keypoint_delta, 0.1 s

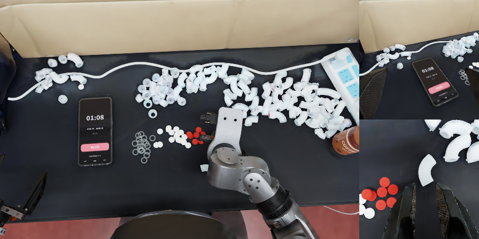R 91 732 145, 8 83 55, 99 1 -15, 19. L -283 582 55, 35 26 90, 94 -4 -35, 82. Camera 766, 0 97 24, 100 1 0

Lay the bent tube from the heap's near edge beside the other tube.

R502517511496499502505499500 L500500500
